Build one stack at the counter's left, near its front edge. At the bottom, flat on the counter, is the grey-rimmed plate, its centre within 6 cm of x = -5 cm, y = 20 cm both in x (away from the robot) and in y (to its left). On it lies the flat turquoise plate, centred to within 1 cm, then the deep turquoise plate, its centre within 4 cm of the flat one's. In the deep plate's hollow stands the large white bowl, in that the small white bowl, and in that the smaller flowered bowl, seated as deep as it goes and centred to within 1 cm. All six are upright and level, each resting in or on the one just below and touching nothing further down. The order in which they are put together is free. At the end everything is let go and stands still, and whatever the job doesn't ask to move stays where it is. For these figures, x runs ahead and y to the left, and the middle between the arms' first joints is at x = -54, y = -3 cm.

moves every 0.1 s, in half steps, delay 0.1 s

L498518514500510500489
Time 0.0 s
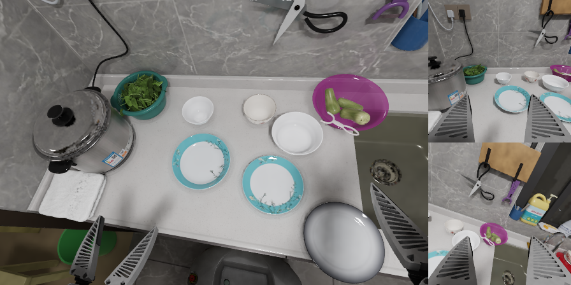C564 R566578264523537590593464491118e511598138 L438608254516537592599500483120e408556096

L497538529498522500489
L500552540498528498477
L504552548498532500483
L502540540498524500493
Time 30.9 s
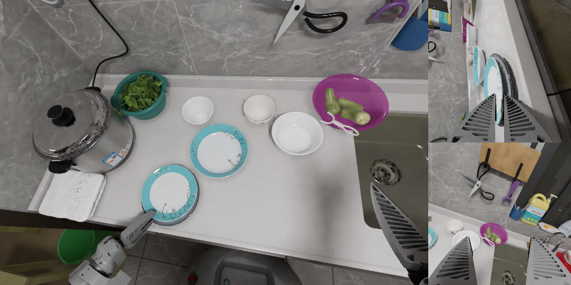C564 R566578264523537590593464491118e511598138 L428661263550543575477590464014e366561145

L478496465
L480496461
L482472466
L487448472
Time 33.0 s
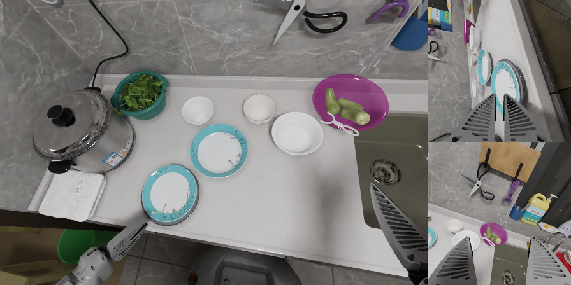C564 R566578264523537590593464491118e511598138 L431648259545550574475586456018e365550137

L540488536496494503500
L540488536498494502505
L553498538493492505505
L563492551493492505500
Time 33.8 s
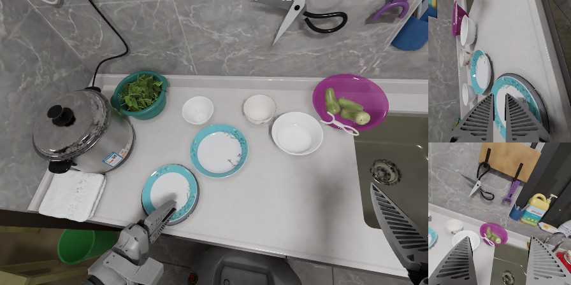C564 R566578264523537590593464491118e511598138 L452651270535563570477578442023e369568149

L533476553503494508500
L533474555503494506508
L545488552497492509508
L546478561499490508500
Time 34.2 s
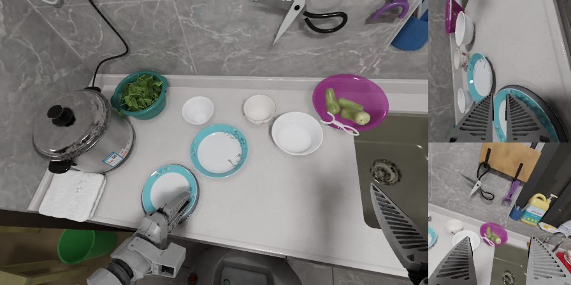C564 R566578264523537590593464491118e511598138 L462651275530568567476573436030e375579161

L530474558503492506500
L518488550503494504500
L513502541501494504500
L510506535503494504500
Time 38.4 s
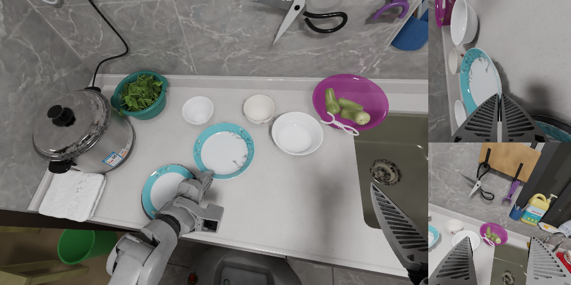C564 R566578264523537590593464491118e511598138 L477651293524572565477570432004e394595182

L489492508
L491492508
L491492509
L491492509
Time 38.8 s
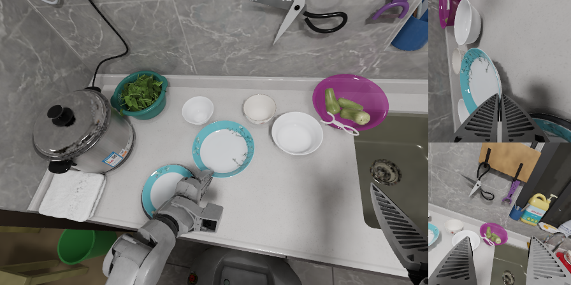C564 R566578264523537590593464491118e511598138 L476651294524571566477570432004e393595182

L493494507
L497496505
L496496503
hold
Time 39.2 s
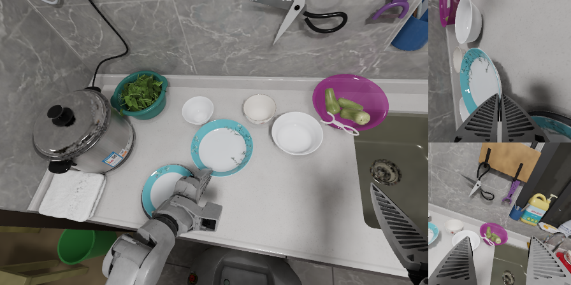C564 R566578264523537590593464491118e511598138 L476650294523571567477571433004e393594182

hold
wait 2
L482502491500502500496
L464502479500504500496
L455510459496510501496
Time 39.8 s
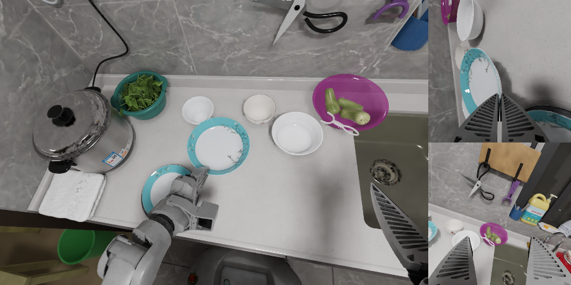C564 R566578264523537590593464491118e511598138 L470648295522569569477572435004e389592179

L453516445494512499496
L455516448496512499496
L459520444494512499496
L454520443494512499496
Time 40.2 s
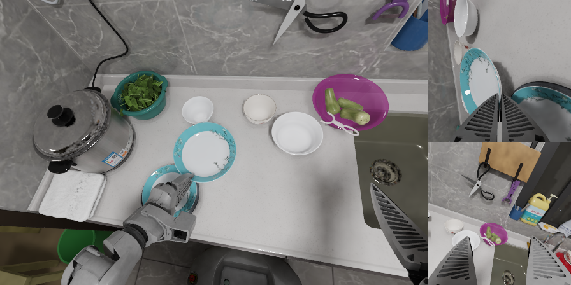C564 R566578264523537590593464491118e511598138 L459648289526569567472572437004e378583171

L454518443494512499496
L454522439492512499496
L454520439491512497496
L454520439493512497496
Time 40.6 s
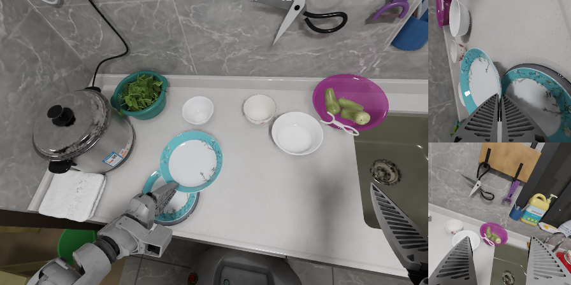C564 R566578264523537590593464491118e511598138 L446648282529569566467572439004e369571161

L451524437491512497496
L449526435491510497496
L452522441491510497496
L454522439491510495496
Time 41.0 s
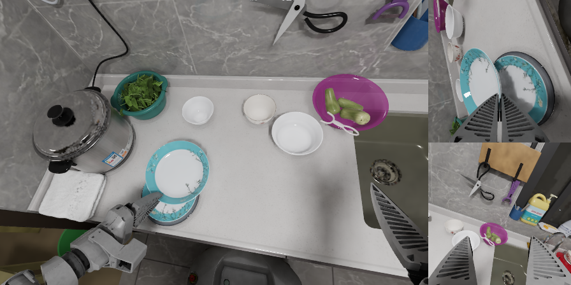C564 R566578264523537590593464491118e511598138 L434649274533570563461571441004e364559152

L450520441493510495496
L457520446493506495496
L480534463493502495496
L497542478495500495496
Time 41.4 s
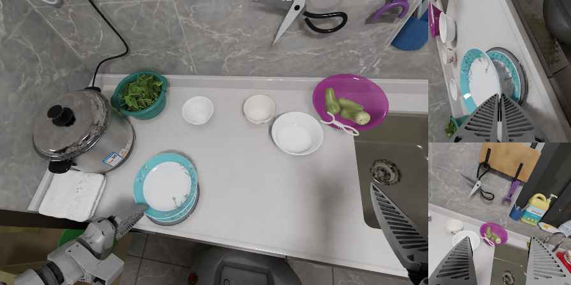C564 R566578264523537590593464491118e511598138 L425653267536571560458570442004e363553147

L502534489
L502520498
L502514500
L502514500
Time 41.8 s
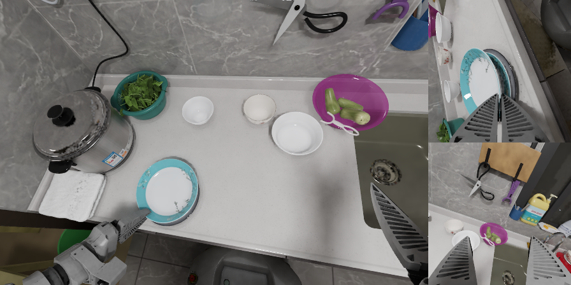C564 R566578264523537590593464491118e511598138 L425658265537571560460570441004e363554147

L502508500500500498514
L502504498500500498511
L502502498498502500509
L501504496
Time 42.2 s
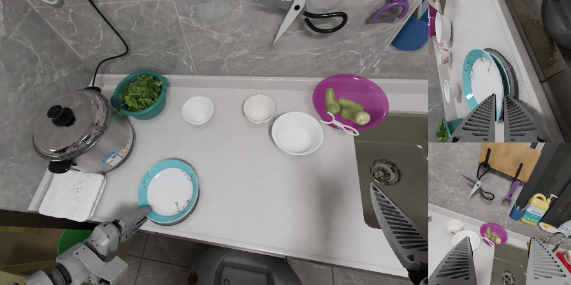C564 R566578264523537590593464491118e511598138 L425658266538571560460571442015e363555148

L499502496
L501504496
L494490487
L488476476
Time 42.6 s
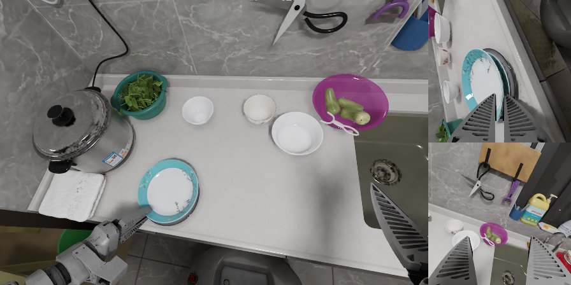C564 R566578264523537590593464491118e511598138 L424658265537571559458570442015e363553146

L486466466
L489466457
L494452462497498494500
L499440470497498494500
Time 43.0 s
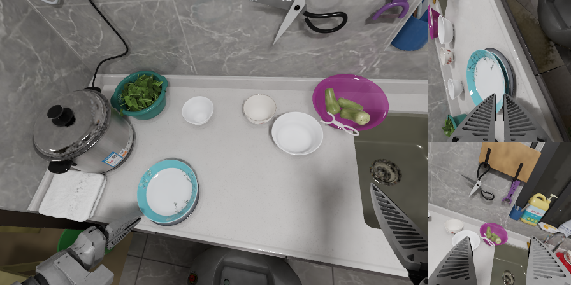C564 R566578264523537590593464491118e511598138 L420649261537571560458570443015e363548140

L505462479
L510490484
L509500492
L508498497
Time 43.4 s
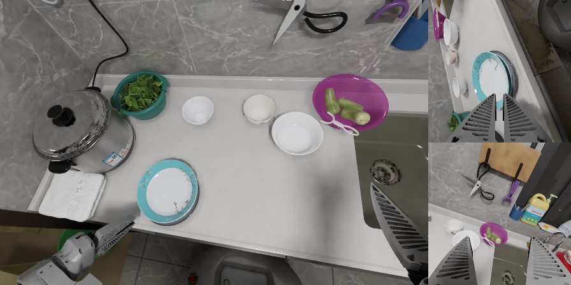C564 R566578264523537590593464491118e511598138 L420644259537571560458570442015e363545136

L506498497
L506498497
L504500497
hold
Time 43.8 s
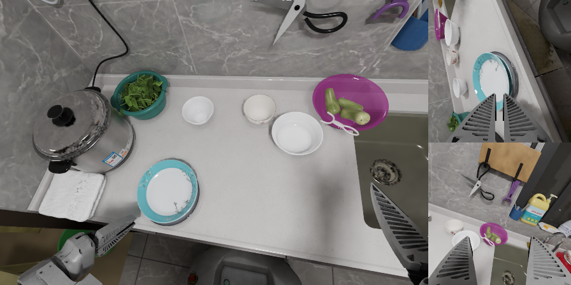C564 R566578264523537590593464491118e511598138 L421644258538571560459571442015e363545136

hold
hold
L522500509
L539498518498502500500
L558492533500504502500
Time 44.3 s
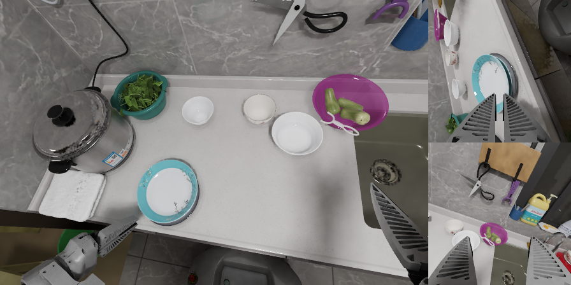C564 R566578264523537590593464491118e511598138 L424645259538572558459570441015e363546139

L565492538500506502500
L563490539
L561488541502504502506
L566488542502504502506
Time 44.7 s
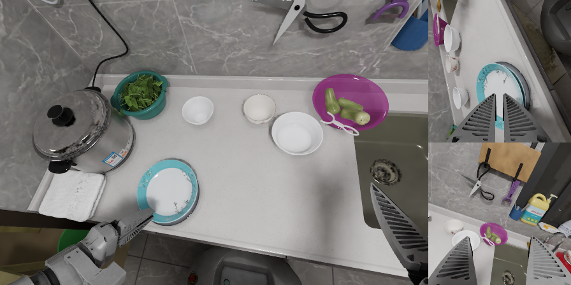C564 R566578264523537590593464491118e511598138 L437645264539573556457568441017e362550150

L566486544502504502500
L566484544502504500500
L566484546502506500500
L564484546
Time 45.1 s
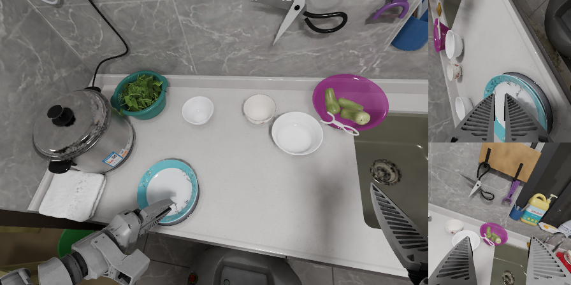C564 R566578264523537590593464491118e511598138 L451645270541574553455568442020e362554164

L561482551503504504505
L563480551502504502505
L562474557506504501500
L564474557506504501500
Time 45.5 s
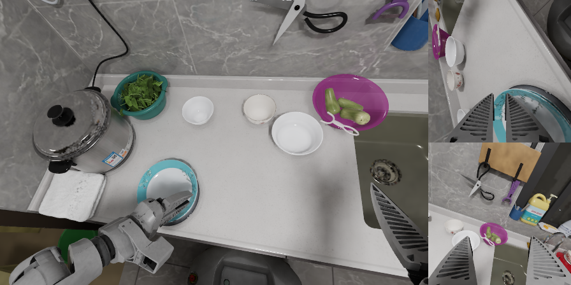C564 R566578264523537590593464491118e511598138 L464646275543575550452566442024e365559179

L560472561507502503500
L557470568509502503500
L559470567508502501506
L561474563508502501506
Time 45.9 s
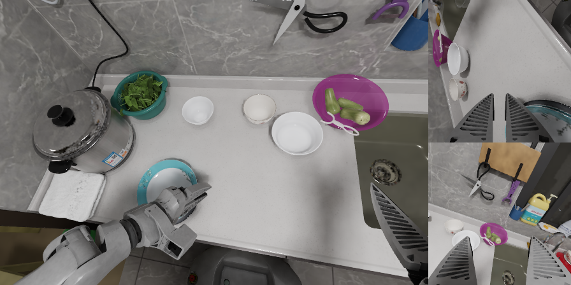C564 R566578264523537590593464491118e511598138 L477645281544576548450565442026e372568190

L562476561508502501500
L564478559507504503500
L564480557507504503500
L564476557506504501500
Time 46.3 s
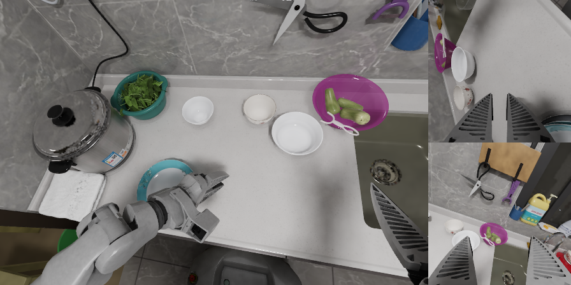C564 R566578264523537590593464491118e511598138 L491644288545577546447564444029e382576201

L563480553506502501506
L563482553507502503506
L565484550504504501500e555502562
L563482553503504504500e560490569
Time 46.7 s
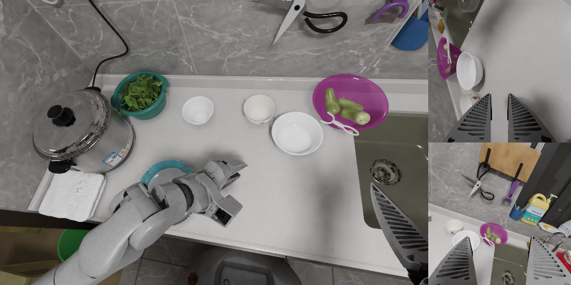C564 R566578264523537590593464491118e511598138 L504643294545577544445564446034e393580211

L563480553499502506500
L566482548497502507500
L568482548493504509500
L566484546492504513500
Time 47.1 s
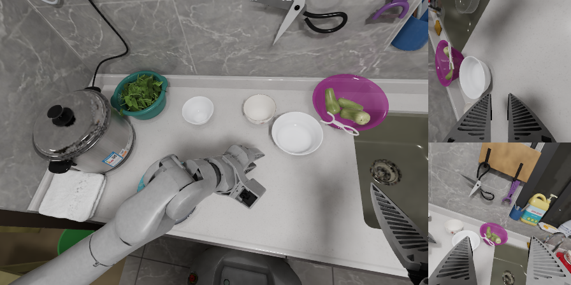C564 R566578264523537590593464491118e511598138 L516643302542582539440557444034e406577224

L564480542492504511500e581440578
L549480529495502507500e556442560
L528486536499498504500
L525504526499500504500
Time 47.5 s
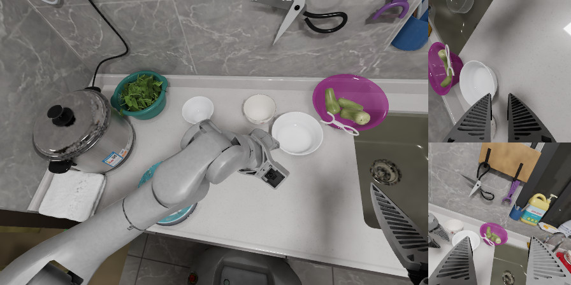C564 R566578264523537590593464491118e511598138 L525642307537587534436550442034e419569235

L525514516497502505500
L522510511e526468522
L518506509e518468521
L505498521500498502500
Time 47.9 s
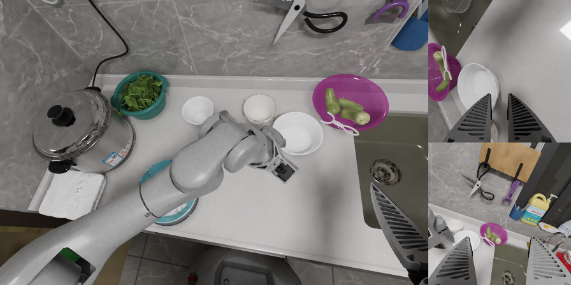C564 R566578264523537590593464491118e511598138 L529646308536588531433547442034e425565239

L505500517
L511504508
L511506504498502502500
L511506504e514474514
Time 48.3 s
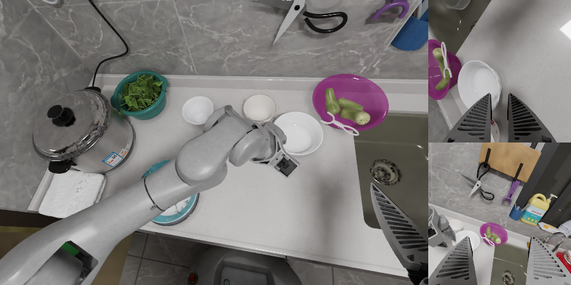C564 R566578264523537590593464491118e511598138 L530647310534589531433546441034e428562241

L509502505e510474513
L500492514
L498494511
L499498504
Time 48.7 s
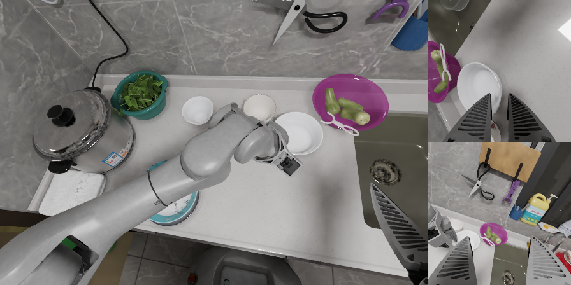C564 R566578264523537590593464491118e511598138 L531647310534589530432545442034e429559242

L499498504
L499498504
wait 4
L505512505
L510526511
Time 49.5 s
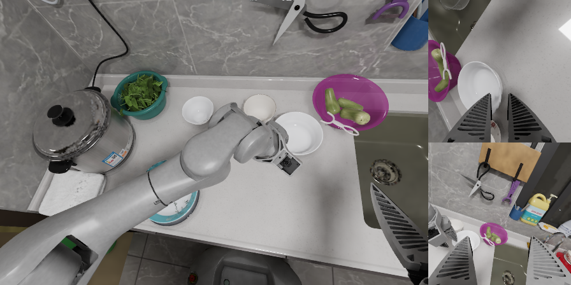C564 R566578264523537590593464491118e511598138 L531648311534589531433546441034e430559242

L516534510
L520534509
L520534509
L517532507
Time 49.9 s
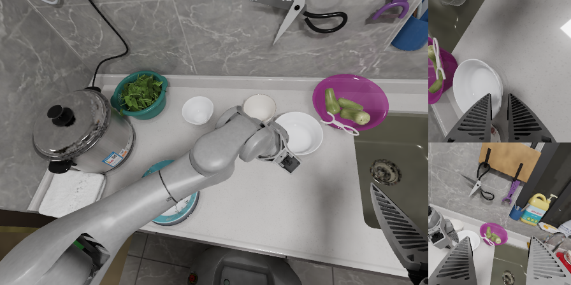C564 R566578264523537590593464491118e511598138 L533655314533589531433545441034e435559242

L512524502
L508520499
L506512497500502500465
L504506497500500500465
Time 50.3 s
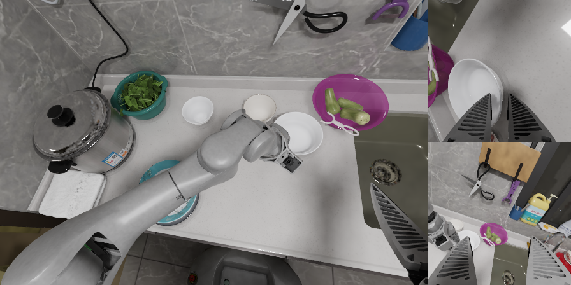C564 R566578264523537590593464491118e511598138 L535659315534589531433546441015e438559242

L504502497500500500485
L504500497500500500495e503492504
L502500500500500500495
L500498500500500500495
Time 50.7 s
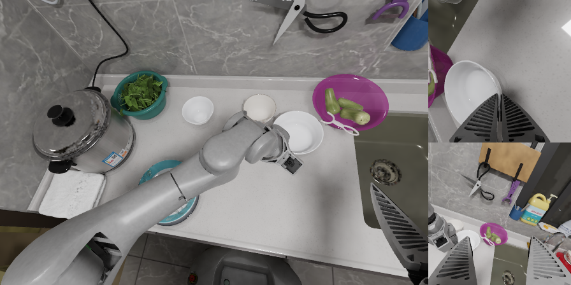C564 R566578264523537590593464491118e511598138 L535659314534589531433545441005e438559242

L485494494
L470490489
L462476490
L465462494
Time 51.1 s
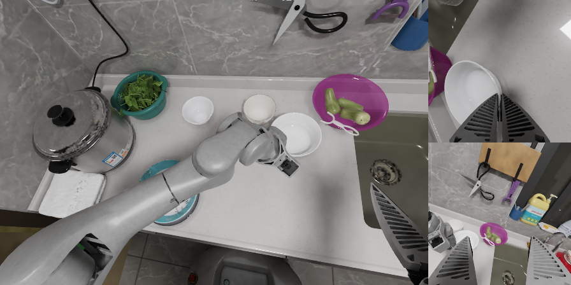C564 R566578264523537590593464491118e511598138 L531657312534589530433545441005e433559242

L478444500
L486434502
L495454505
L498482502
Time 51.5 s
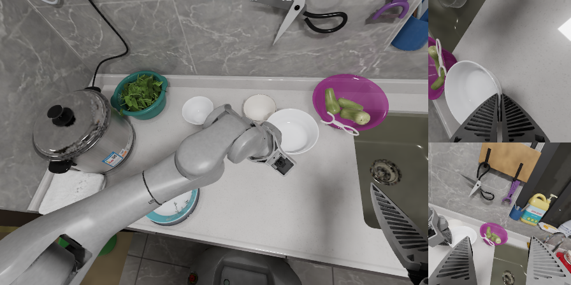C564 R566578264523537590593464491118e511598138 L528647312534589531433545441005e427558242

hold
hold
hold
hold
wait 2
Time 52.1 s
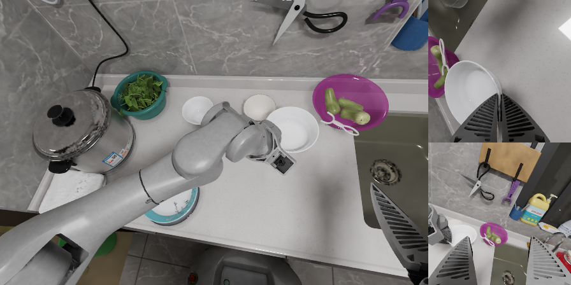C564 R566578264523537590593464491118e511598138 L528647311533589531433545441005e425558242

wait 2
L480494491
L459490482500498500495
L437492476498494502495
L429492473498494502495
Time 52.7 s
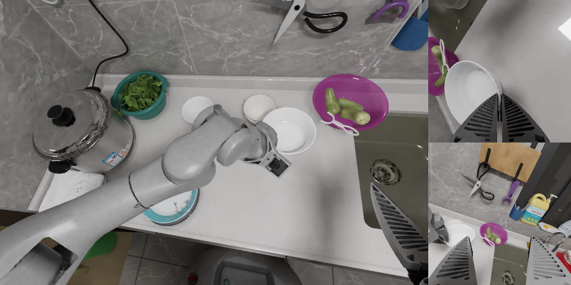C564 R566578264523537590593464491118e511598138 L522645308533589531434545440005e419557241

L429492473500494502495e431484487
L427494473500494502495e431476487
L425488478500494502495
L424488480502494502495
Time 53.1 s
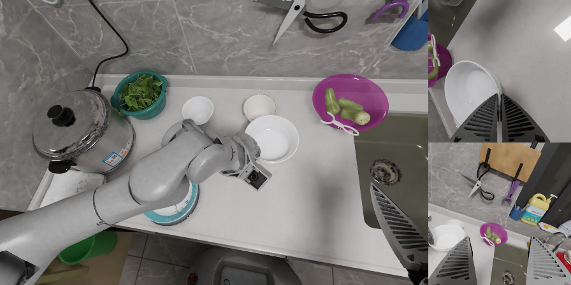C564 R566578264523537590593464491118e511598138 L509643303531589532435545438005e407556238

L450498482
L450502480498496500495
L439496475498494500495e448472480
L427498471500494502495e439464475
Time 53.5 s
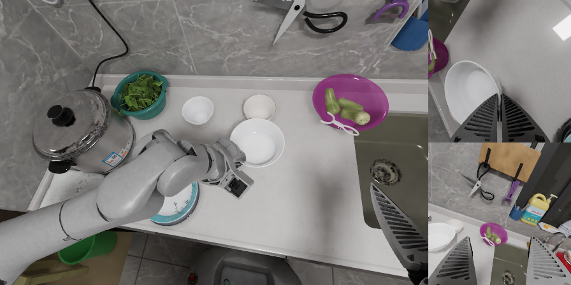C564 R566578264523537590593464491118e511598138 L498642297530590532437544436005e397554234

L450494490
L450494490502496502495
L439500475500494500495
L427502471498494502495
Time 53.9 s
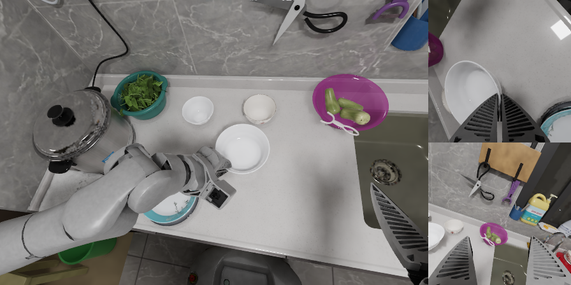C564 R566578264523537590593464491118e511598138 L487641293529590534439545435005e388549229

L450504482
L453502483500496502495
L441500475500496500495
L426502469500494500495e450462453
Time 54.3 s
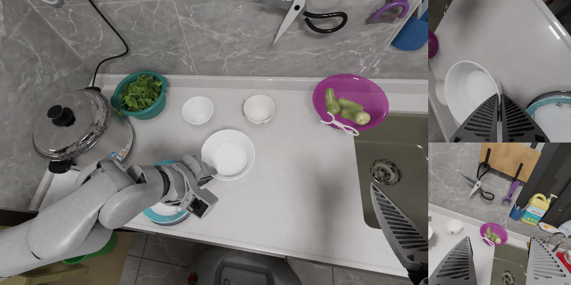C564 R566578264523537590593464491118e511598138 L477641289527590534440544433005e380545223

L448504482
L448502482500496502495
L442498479500496502495
L428502469498494502495
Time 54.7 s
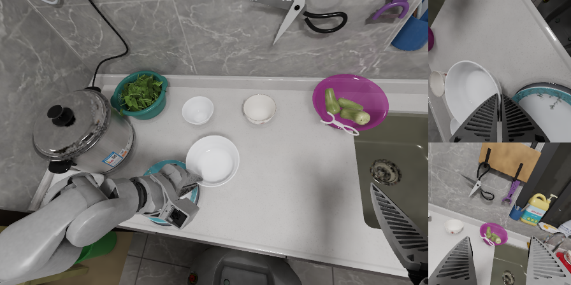C564 R566578264523537590593464491118e511598138 L466641284526590535442544431005e374539216

L452502481
L450502480
L443498475500498502495
L444500479
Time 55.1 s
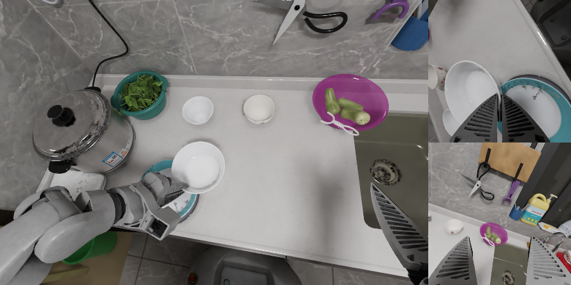C564 R566578264523537590593464491118e511598138 L456641279525590535444543429005e369534208

L461500486500496502495
L471504482
L464532455494498501495e487526441
L456546440488498502495e486522439
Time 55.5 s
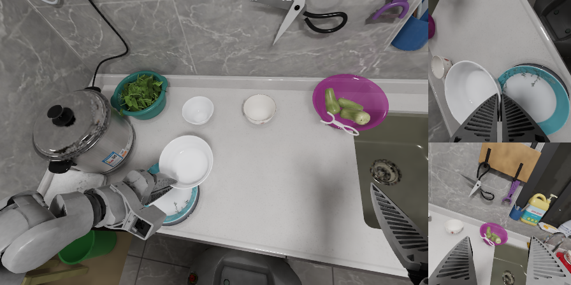C564 R566578264523537590593464491118e511598138 L451636283524588540445546430005e366531200

L450544439488498502495e486516435
L445544436488498502495e484514436
L432544432488496502495e476542413
L420544430490494504495e473568393
